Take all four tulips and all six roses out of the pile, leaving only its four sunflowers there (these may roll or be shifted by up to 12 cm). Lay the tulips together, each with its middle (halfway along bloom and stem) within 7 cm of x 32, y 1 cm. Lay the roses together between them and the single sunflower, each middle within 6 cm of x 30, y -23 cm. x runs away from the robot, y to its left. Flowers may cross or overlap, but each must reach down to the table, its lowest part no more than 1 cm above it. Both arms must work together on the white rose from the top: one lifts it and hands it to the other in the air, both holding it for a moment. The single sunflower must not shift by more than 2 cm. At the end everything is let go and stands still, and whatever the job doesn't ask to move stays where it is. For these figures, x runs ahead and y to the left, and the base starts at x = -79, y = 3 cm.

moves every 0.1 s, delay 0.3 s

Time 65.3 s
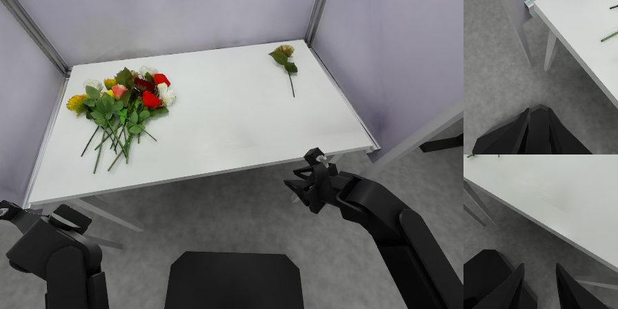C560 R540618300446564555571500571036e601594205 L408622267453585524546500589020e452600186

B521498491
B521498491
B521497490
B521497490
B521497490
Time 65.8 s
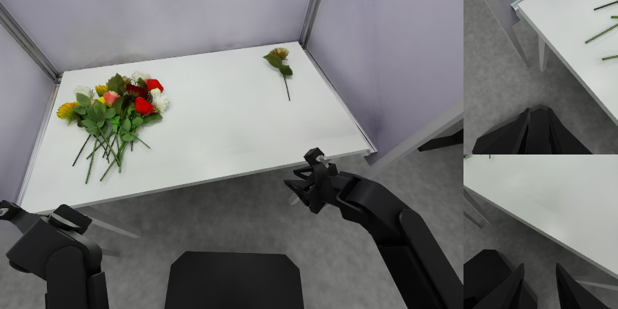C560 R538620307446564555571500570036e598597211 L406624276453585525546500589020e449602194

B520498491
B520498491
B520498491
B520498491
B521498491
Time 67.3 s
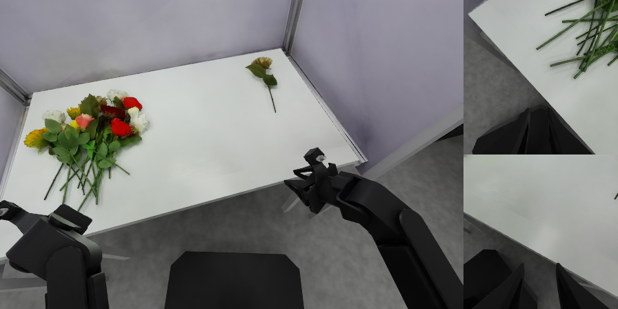C560 R538620305446564555571500570036e599597210 L406624274453585524546500589020e450602192

B521498491
B520498491
B520498491
B520498490
B520498490
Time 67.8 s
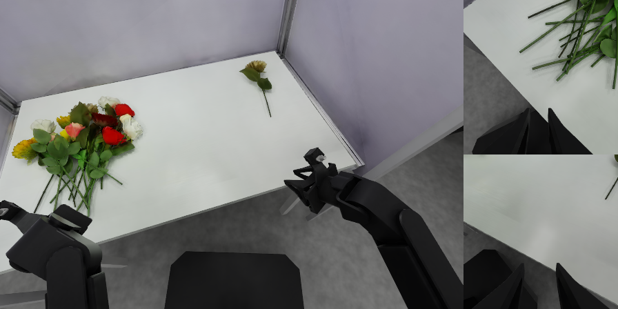C560 R537621303447564555572500570036e597597207 L405625273453585525547500588020e448603191

B521498491
B521498491
B521498491
B521498491
B521498490
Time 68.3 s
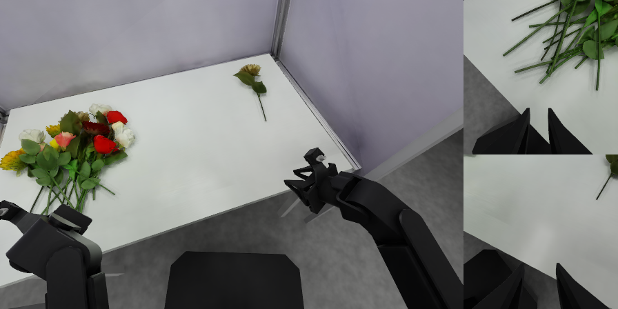C560 R534621305446564555571500571036e596598210 L402625273453585524546500589020e446603192

B520498490
B520498491
B520498491
B520498491
B521498491
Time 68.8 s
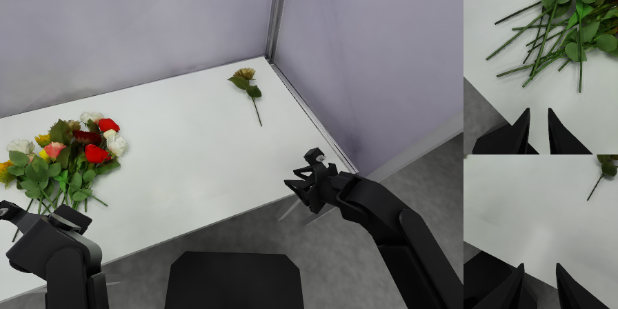C560 R540622305446564555571500570036e601598209 L408626273453585525546500589020e452604192

B521498491
B521498490
B521498490
B521498490
B520498491
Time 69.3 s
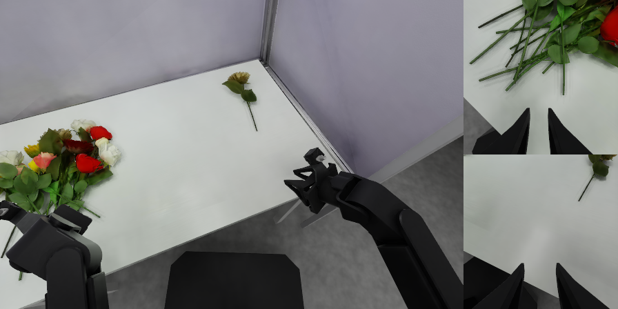C560 R537621308446564555571500570036e598597212 L405625276453585525546500589020e449603195

B520498491
B520498491
B521498491
B521498490
B521498490
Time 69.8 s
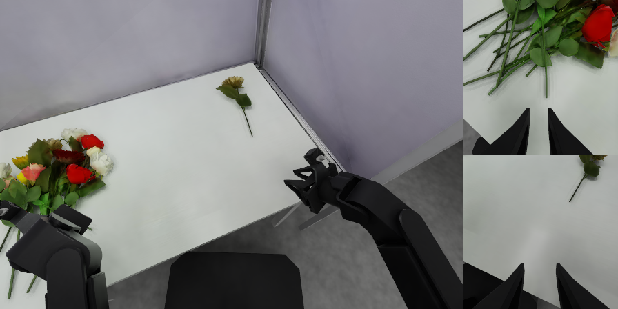C559 R538618307446564555571500571036e599595212 L406623275453585524546500589020e450600193

B521498490
B521498491
B521498491
B520498491
B515498493
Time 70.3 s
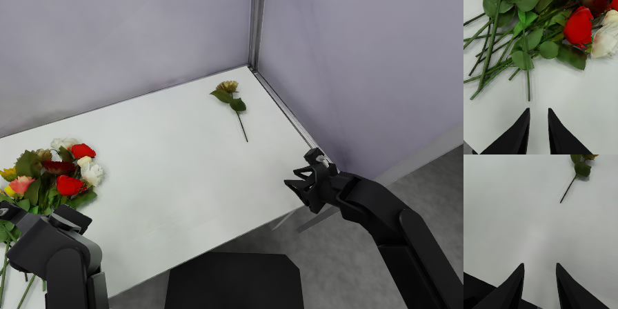C560 R542622306446564555571500571036e603599211 L410626274453585524546500589020e454604192

B510498496
B506499498
hold
hold
hold
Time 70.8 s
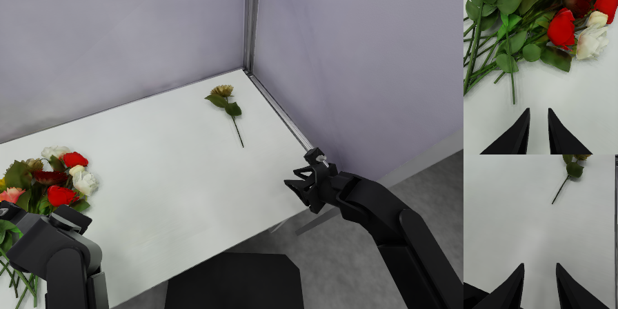C560 R537621302446564555571500570036e598597207 L405625271453585524546500589020e449603189

hold
L495500498500500499495
L490501497499501498495
L476502493497503496500
L466505488495504493500
L448506480491504493500
L441511476489505490500
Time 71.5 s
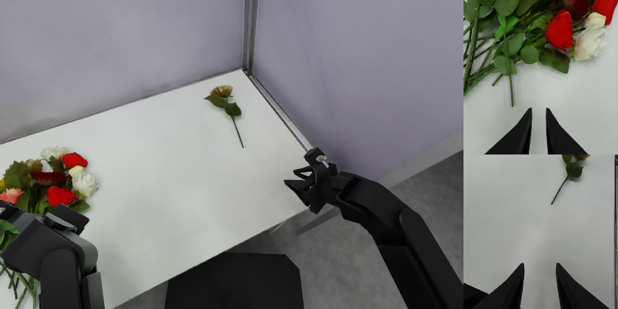C560 R537621302446564555571500570036e598597207 L403625271458587527549496587015e442601188

L432512473488505490500e431466485
L432513471488504490500e432460487
L439514472488504492500
L449516476490502492500
L466517482493500492500
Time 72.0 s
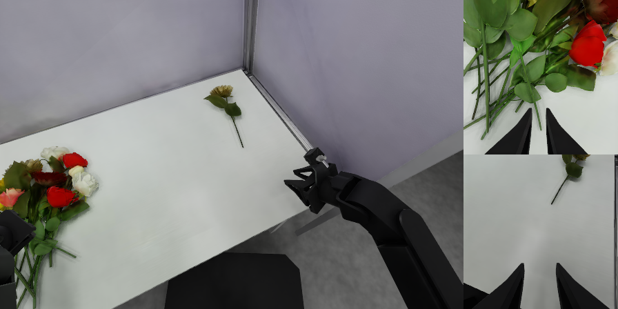C560 R537621302446564555571500570036e598597207 L377628265479596520560496580015e417591185

L473514483493499495500e470473498
L487511488496499497500e475475496
L491508488495502501500
L501507494
L503506494
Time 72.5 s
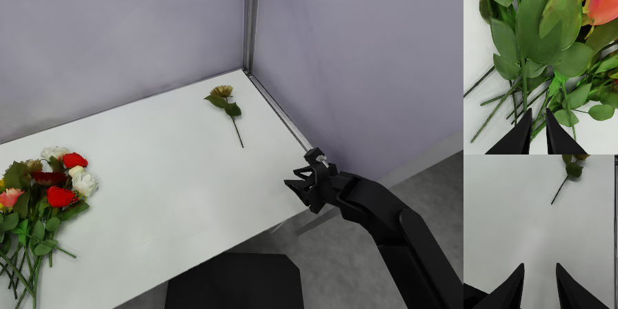C560 R537621302446564555571500570036e598597207 L360633260488599511562499578015e400580185

L503506494
L503506494
L503506494
L502504495
L502502497
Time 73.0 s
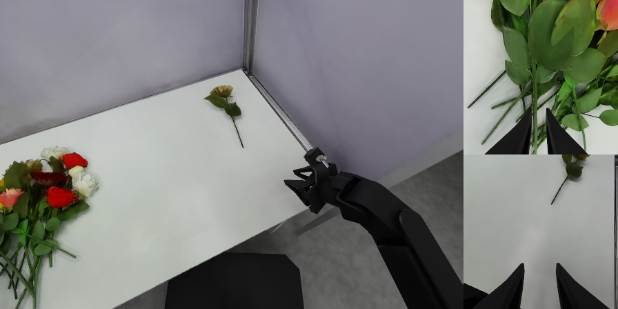C560 R537621302446564555571500570036e598597207 L359633260488599511563499578015e397577184

L502501498
L502501498
L502501498
hold
hold
hold
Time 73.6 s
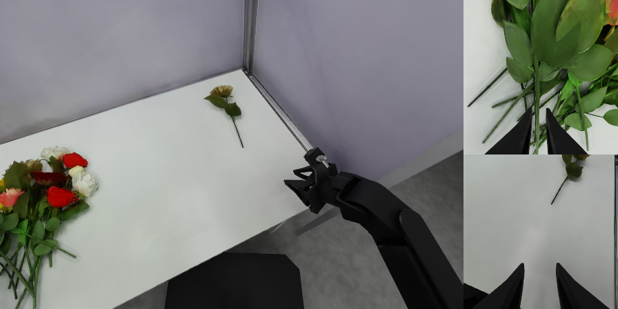C560 R537621302446564555571500570036e598597207 L360634259489599510563500578015e397577184

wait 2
L500501501
L500502501
L500506501
L500508501e491491502
L500511501e490491503
L496510498497501501500
L491506502
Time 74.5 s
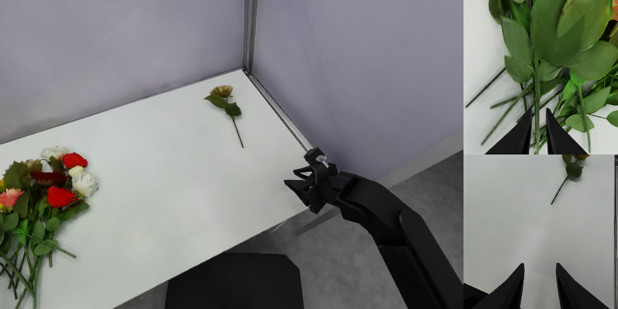C560 R537621302446564555571500570036e598597207 L362637259491599512562496579015e397577184

L492505505
L493503506
L494501508e492495506
L495498509e491494506
L493495507
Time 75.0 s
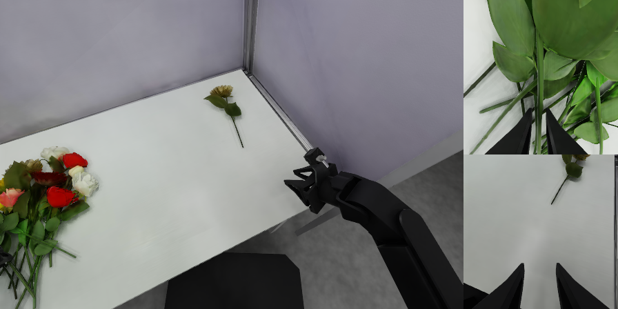C560 R537621302446564555571500570036e598597207 L362644256491599508562500579015e396576184

L491493507
L492494506
L493493507501501502485
L493493507501500502485
L494494505
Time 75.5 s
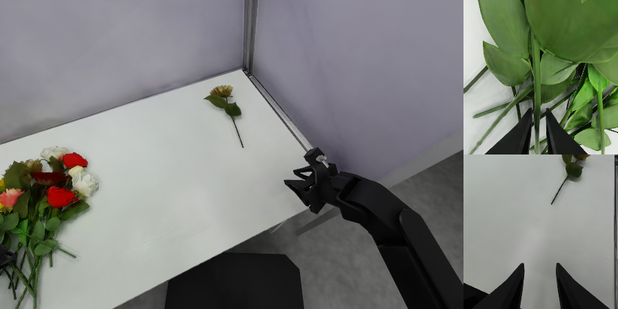C560 R537621302446564555571500570036e598597207 L362645256491599508562499579015e395576184

L497496504
L498497503
L498494503501500502496
L498491503
L499482502503501504496
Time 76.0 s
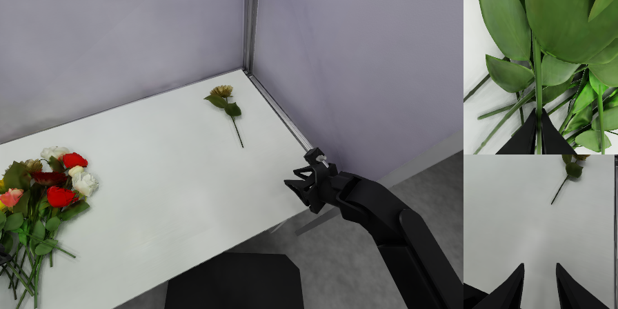C560 R537621302446564555571500570036e598597207 L361644257490599508562499579005e395575185

L498474502504501506496
L499469500504501506496
L501472496503501506496
L501479496502500505496
L503486496502500503496
